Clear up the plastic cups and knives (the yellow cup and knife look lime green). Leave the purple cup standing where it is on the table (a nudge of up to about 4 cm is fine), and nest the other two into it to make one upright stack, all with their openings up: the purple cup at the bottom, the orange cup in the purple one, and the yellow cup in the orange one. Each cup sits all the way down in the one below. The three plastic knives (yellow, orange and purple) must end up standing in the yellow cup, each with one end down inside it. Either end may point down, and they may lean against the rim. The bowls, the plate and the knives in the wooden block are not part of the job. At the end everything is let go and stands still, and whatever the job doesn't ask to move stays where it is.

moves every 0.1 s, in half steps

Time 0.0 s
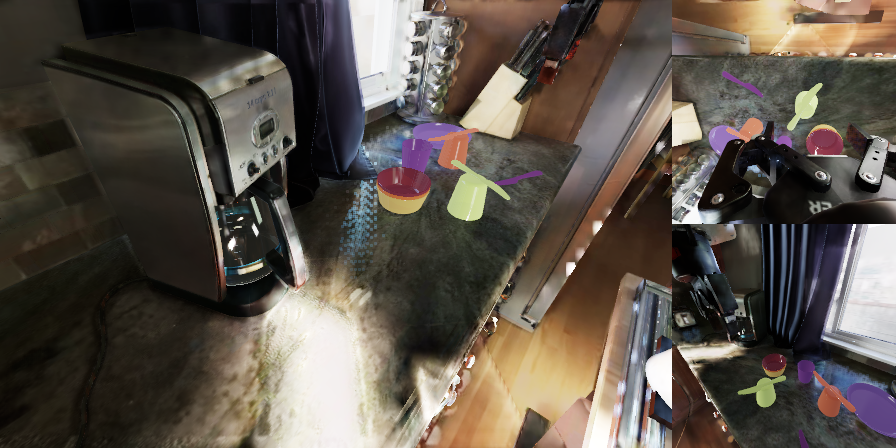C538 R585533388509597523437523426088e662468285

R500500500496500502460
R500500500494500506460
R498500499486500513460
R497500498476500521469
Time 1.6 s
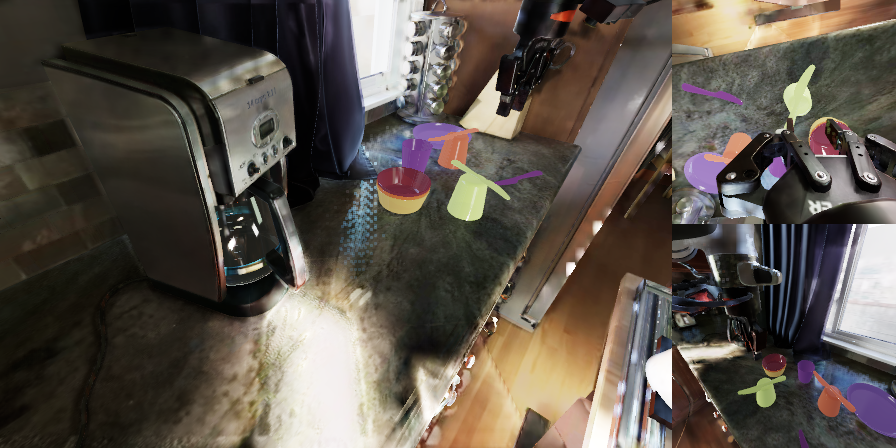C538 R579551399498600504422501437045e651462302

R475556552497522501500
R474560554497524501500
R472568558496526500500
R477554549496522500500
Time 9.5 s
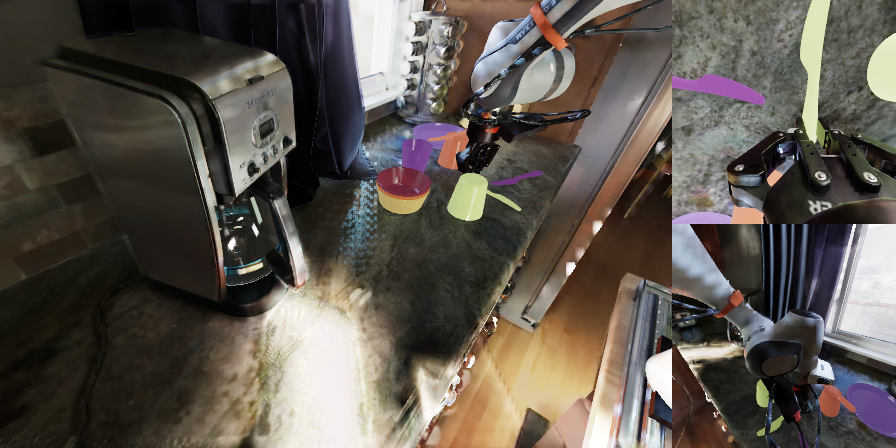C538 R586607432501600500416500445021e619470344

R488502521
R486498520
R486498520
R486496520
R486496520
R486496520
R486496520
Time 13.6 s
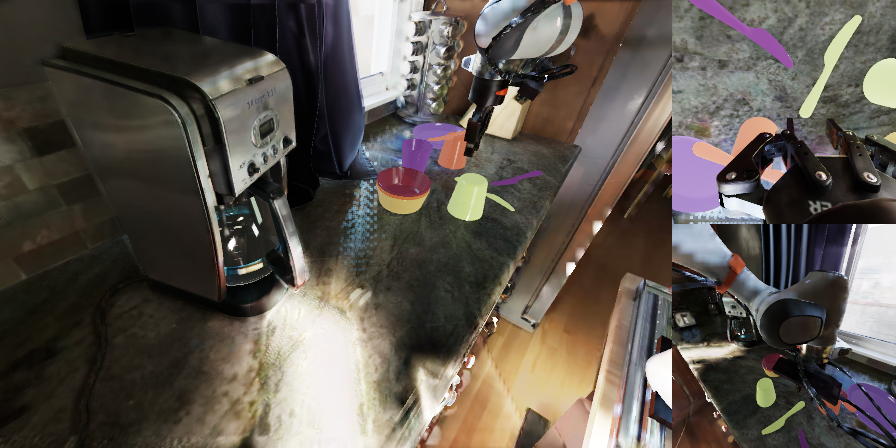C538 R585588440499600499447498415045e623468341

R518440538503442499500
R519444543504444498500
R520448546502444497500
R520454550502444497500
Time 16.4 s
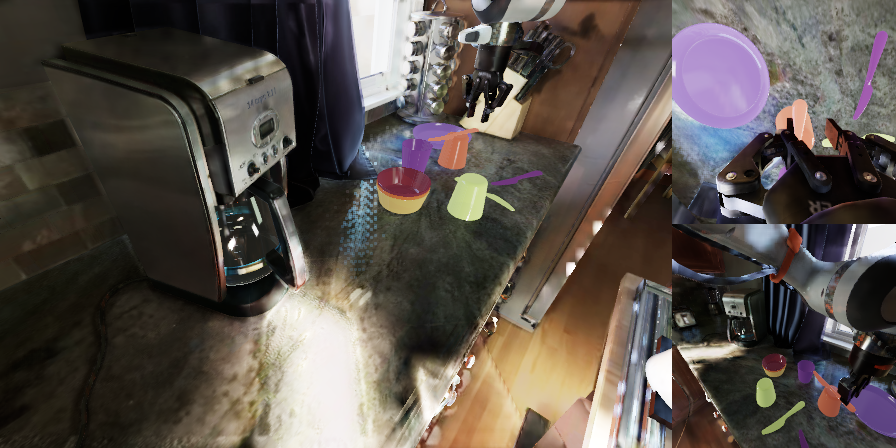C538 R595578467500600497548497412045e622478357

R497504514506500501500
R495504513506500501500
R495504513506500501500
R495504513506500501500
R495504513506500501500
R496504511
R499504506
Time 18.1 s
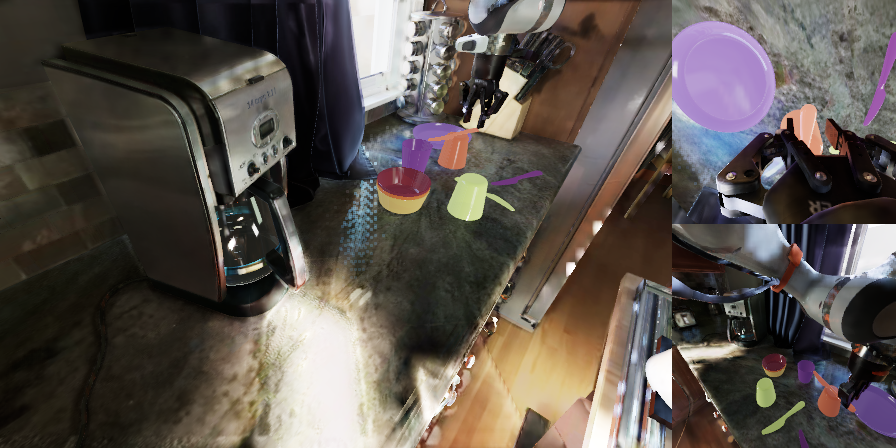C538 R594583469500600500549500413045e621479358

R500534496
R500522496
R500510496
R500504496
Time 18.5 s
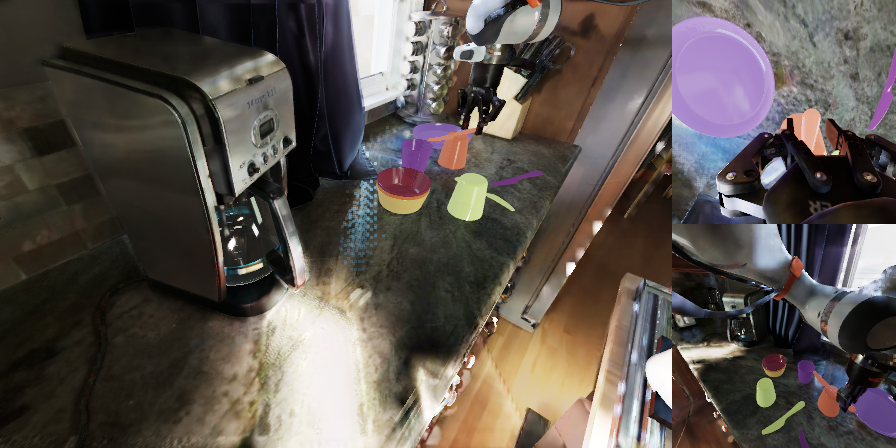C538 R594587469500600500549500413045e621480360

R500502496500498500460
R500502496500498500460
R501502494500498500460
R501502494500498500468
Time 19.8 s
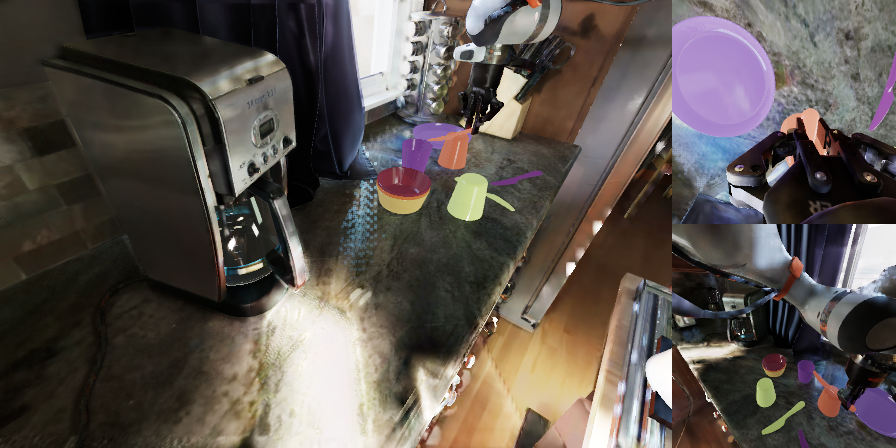C538 R594587469500600500549500413021e621480360

R501486494
R496468484498496499490
R492452474498490499490
R481444448498482499490
R473442422498476499490
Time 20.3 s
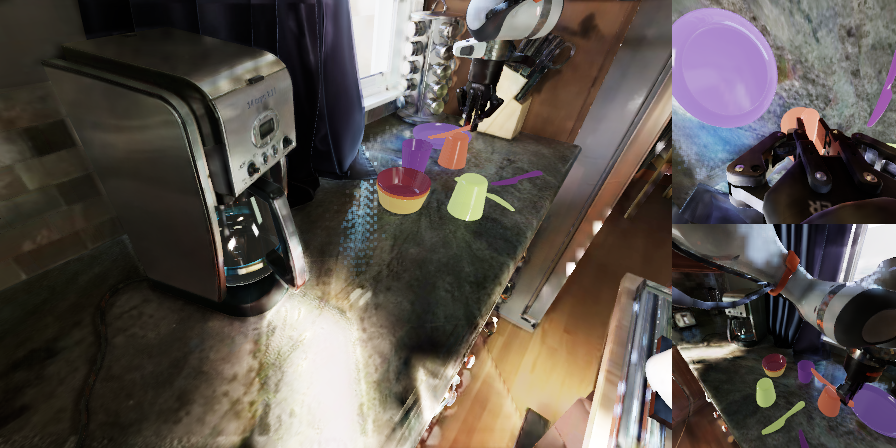C538 R591584467499600501553501415021e621478357

R472448408497474498490
R471454398498472496490
R472460396498470496490
R472464396498468496490
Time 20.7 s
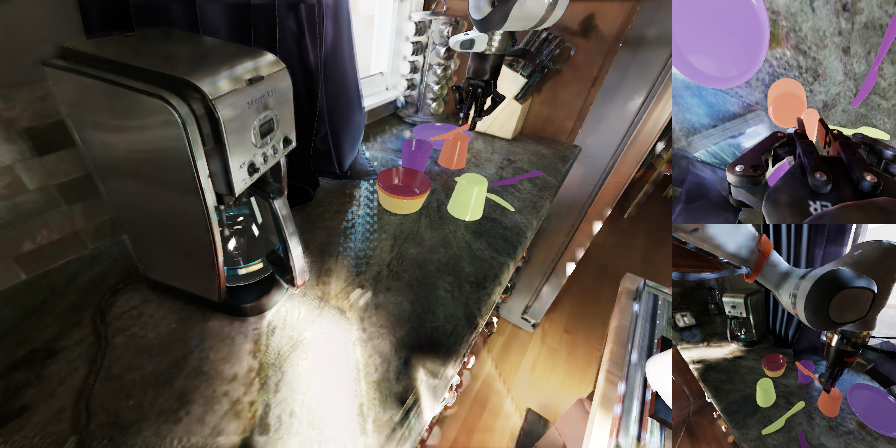C538 R585579455499600499565500424021e623472349

R483470421499476497490
R484472424502476497490
R482474423502476497490
R475474414504472498490
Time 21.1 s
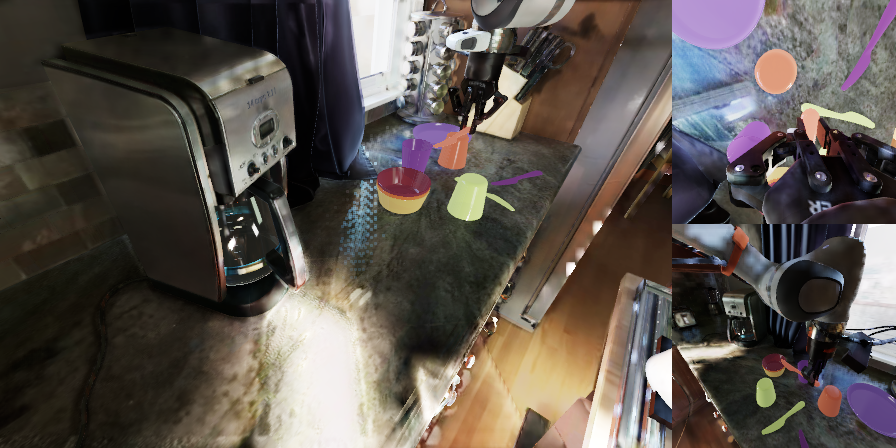C538 R581578444499600498572499431021e624468342

R480476434503478499490
R480478431503478499490
R479478428504476498490
R475480419504472498490
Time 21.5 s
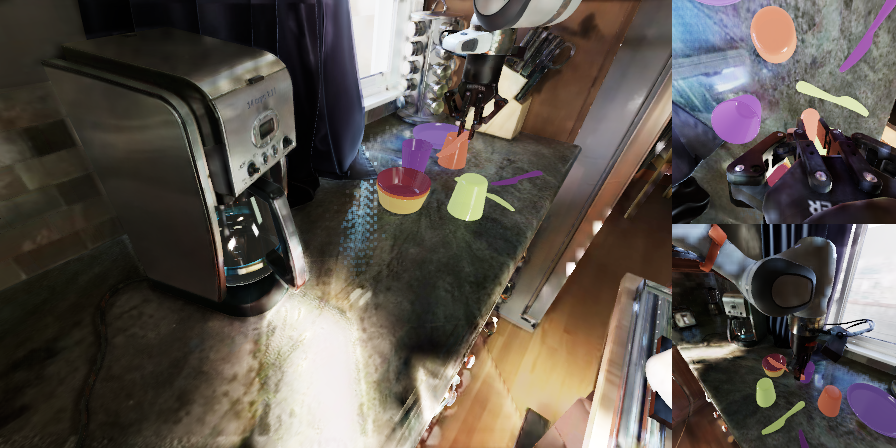C538 R575577432499600498581499441021e626465334

R481482436504478498490
R478484434503478499490
R477486432503476499490
R473488422503472499490
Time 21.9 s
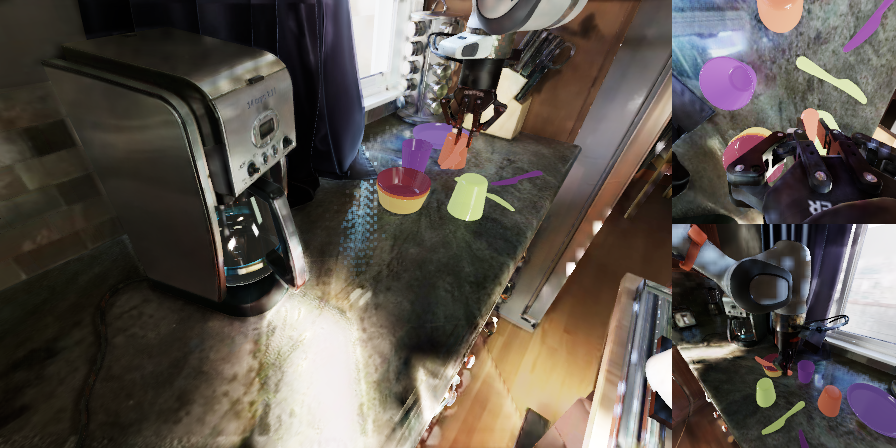C538 R571577421500600498587499452021e627463328

R479488440503478499490
R478492437504478500490
R475496435504476500490
R471502426504472500490
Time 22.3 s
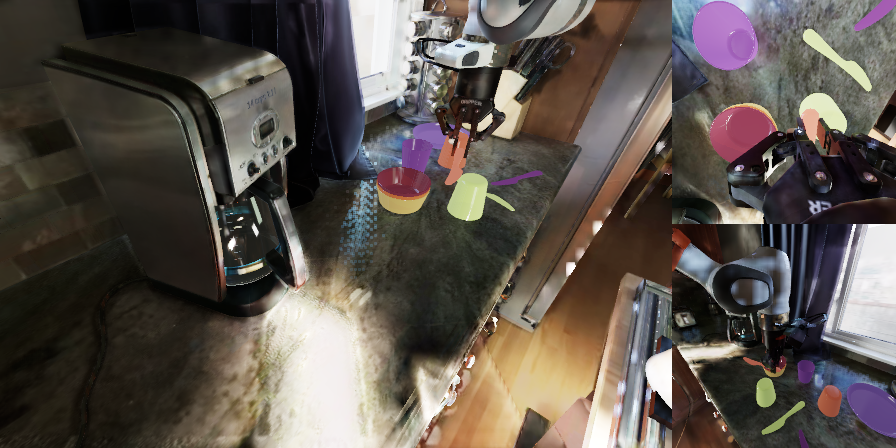C538 R566578411500600498593499462021e628462323

R478498441503478499490
R478504441503478499490
R475510442503476502490
R472520436503472502490
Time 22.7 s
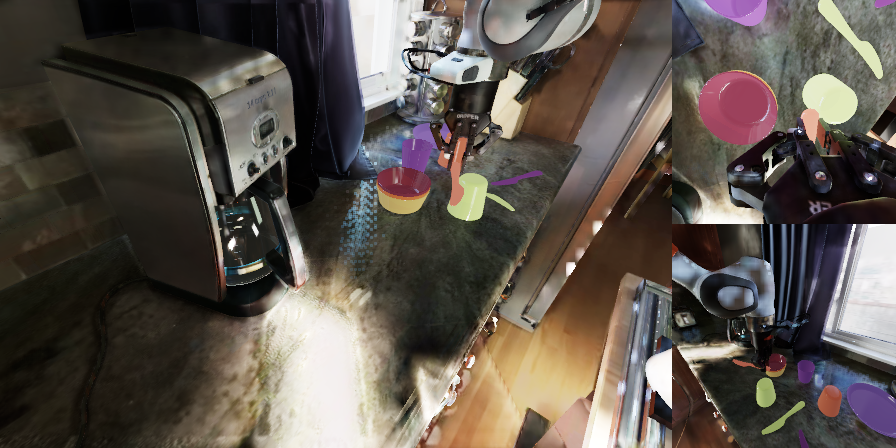C538 R562582401501600499597499474021e629462320

R478512450502478501490
R478524453502478501490
R476534457502476501490
R476546454502472501490
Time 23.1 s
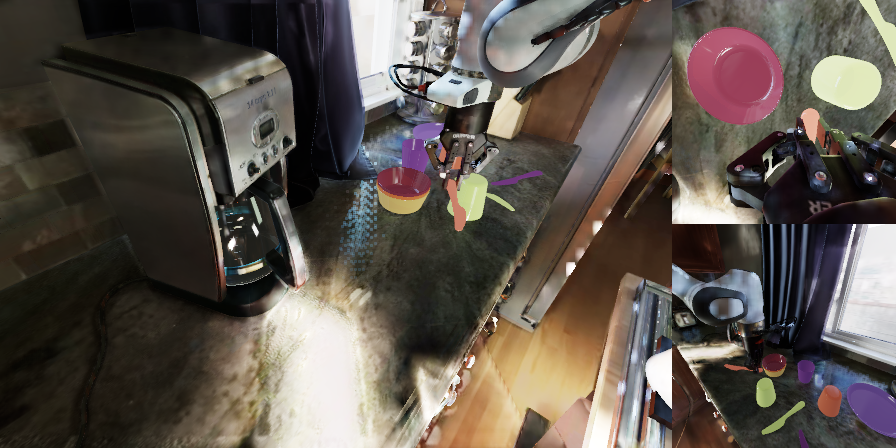C538 R559588392501600499599499486021e628461319

R476558461502472501490
R478562474502474501490
R484558488500478500490
R485550498500480500490
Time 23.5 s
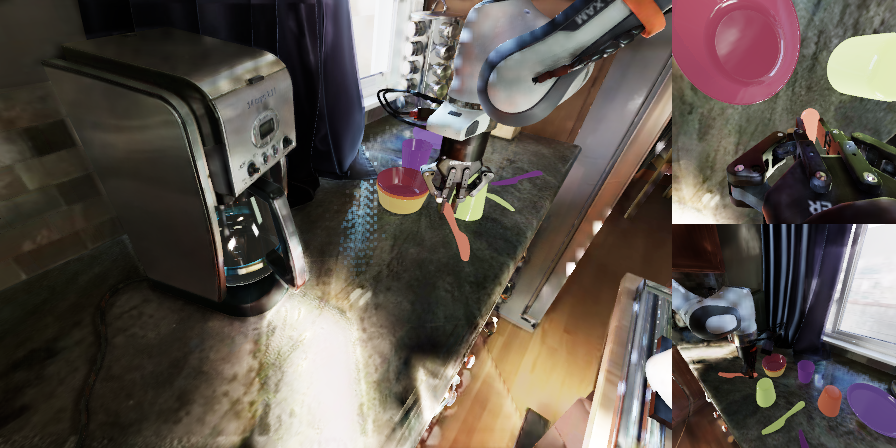C538 R557598386500600499600500498021e626462321

R485534505500486500490
R486526508500488500490
R486520508502490501490
R486518508503492499490
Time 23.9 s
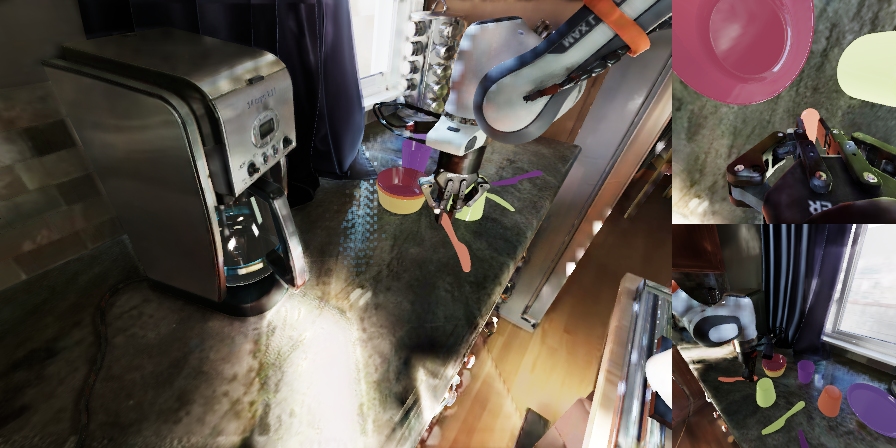C538 R557603385500600499600500503021e623463324

R488516509503492499490
R488514509501494498490
R488512509
R488512509
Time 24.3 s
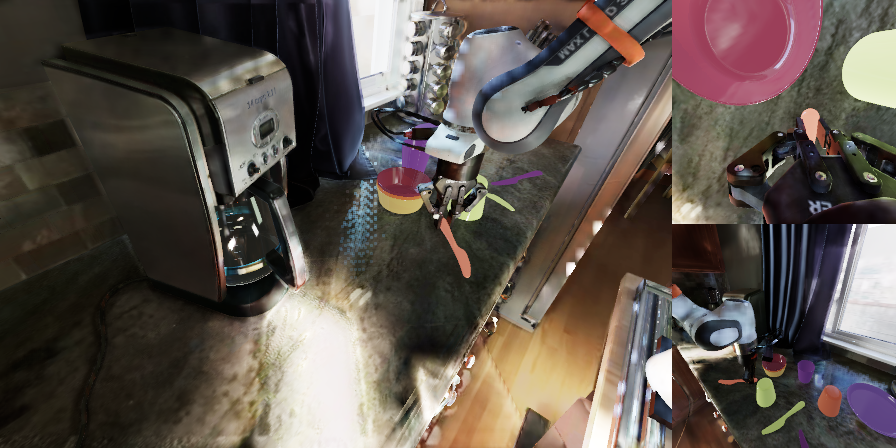C538 R557605385500600499600500505021e622464325

R487510511
R487506511
R489502512
R489498512
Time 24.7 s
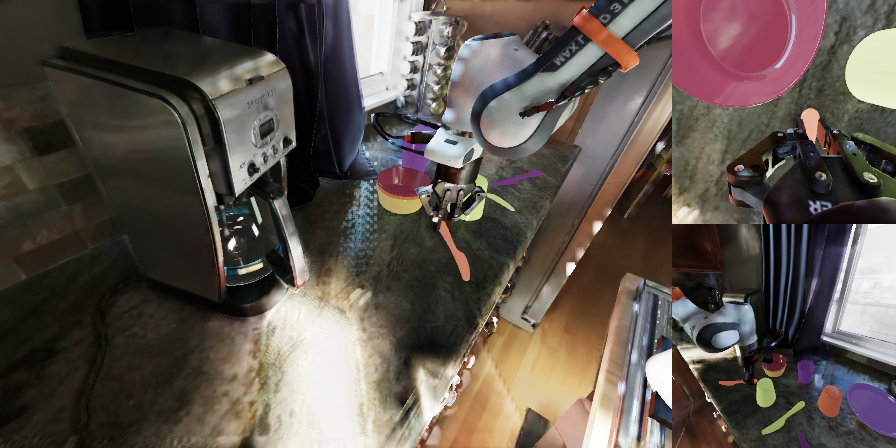C538 R557607385500600499600500505021e621464326

R489496512
R489496512
R489496512
R489496512
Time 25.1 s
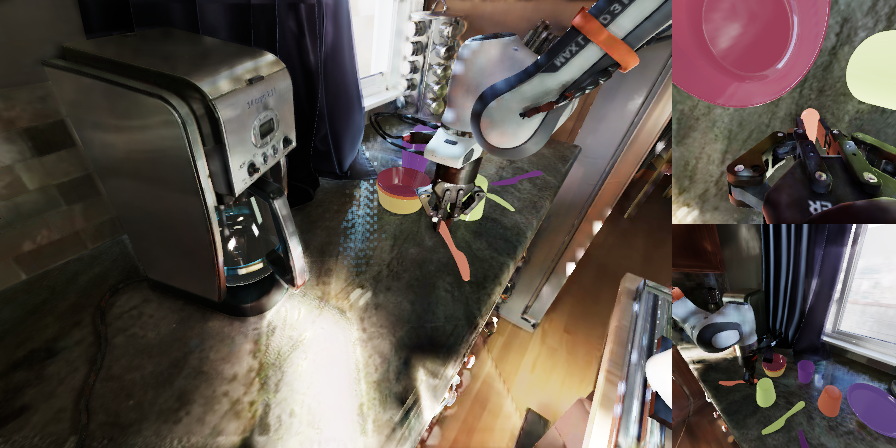C538 R556607385500600499600500506021e621464327

R490496510
R493498508
R497500505
hold
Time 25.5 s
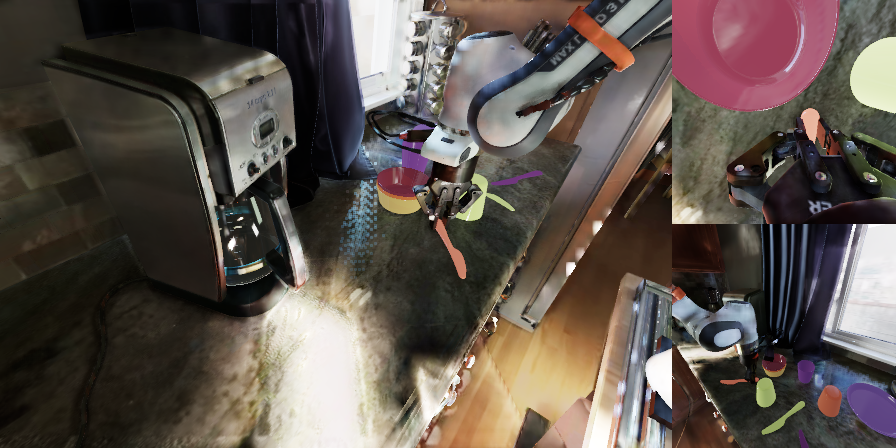C538 R555607386500600500600500507021e621464327

hold
hold
hold
hold
hold
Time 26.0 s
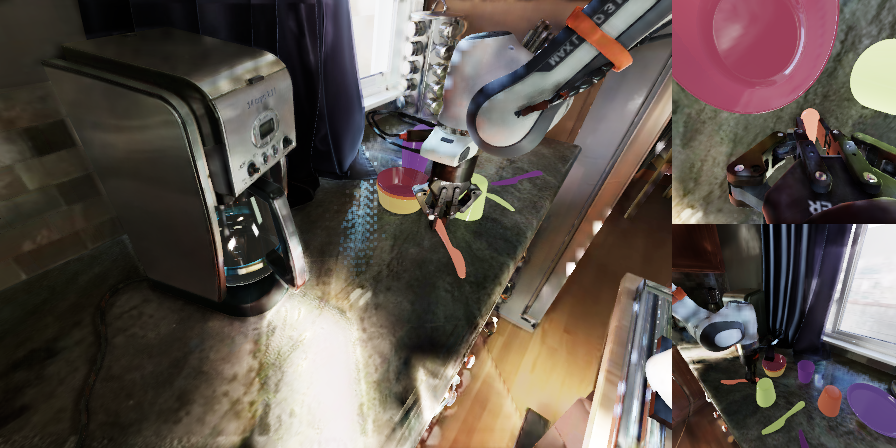C538 R555607387500600500600500507021e620464327

hold
hold
hold
R504498498498500499524
R503498499500500500524
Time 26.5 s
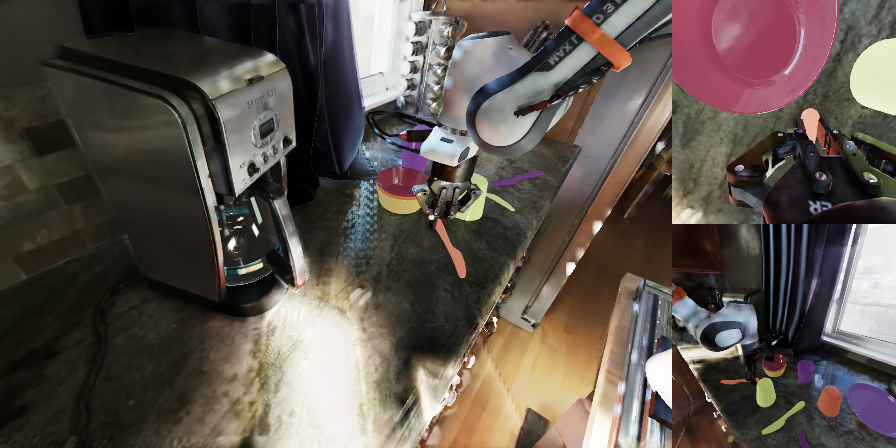C538 R555607387500600500600500506025e620464327

R501498498500500500524
R501498498500500500515
R501498498500500500507
hold
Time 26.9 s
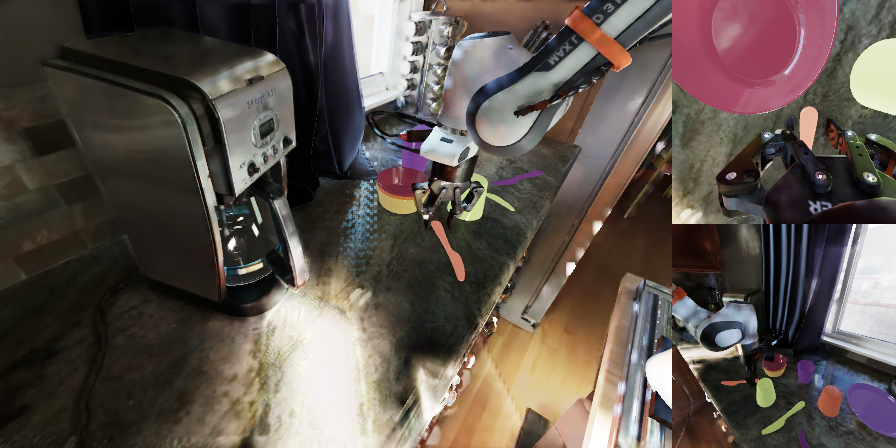C538 R555607387500600500600500506045e620464327

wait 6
R501488498
R501476498
R502444504506506501500
R504414509511512501500
R513390530521522500540
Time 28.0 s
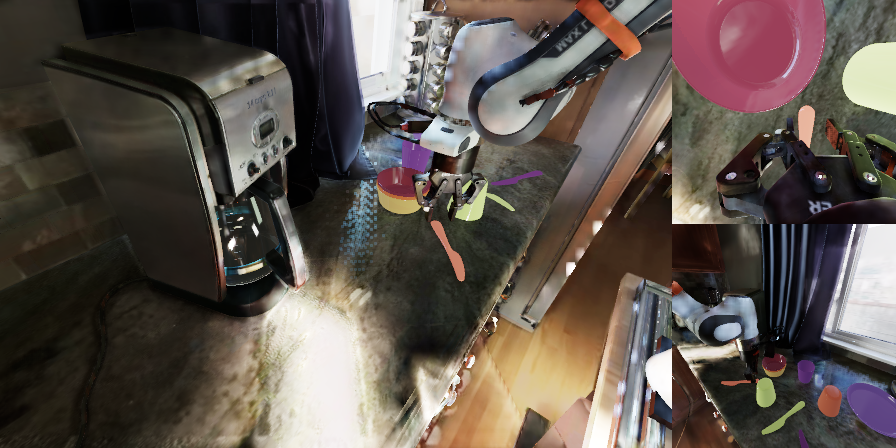C538 R555601388501600502600499503046e623463324

R522378547528528500540
R535384575531534499540
R548398598533536498532
R551426605529534498523
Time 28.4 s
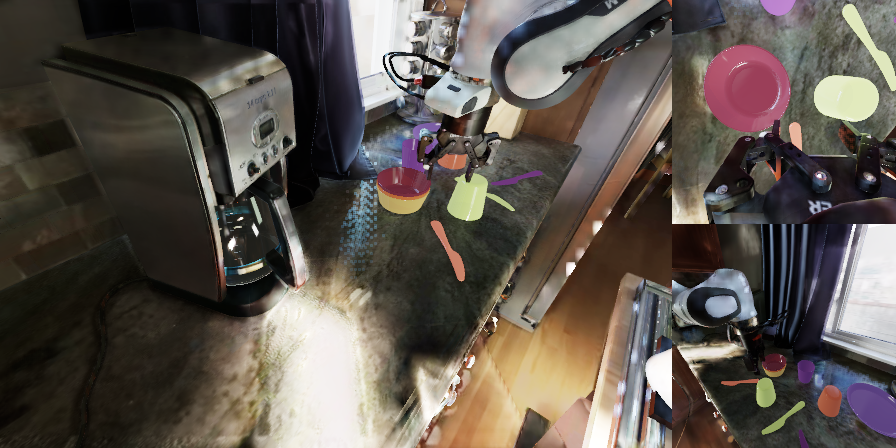C538 R559584399503598518599499487079e630461316

R546450602525530496514
R539468593521528496506
R523484564514520496500
R520490566514518496500
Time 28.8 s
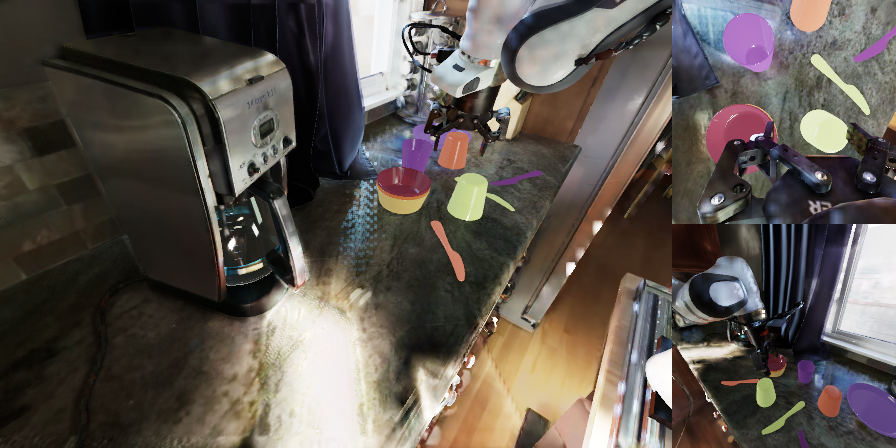C538 R565577412508596528596500473089e631461316

R519496575515518495500
R523496589517522494500
R517502572512518495500
R515506575512518495500
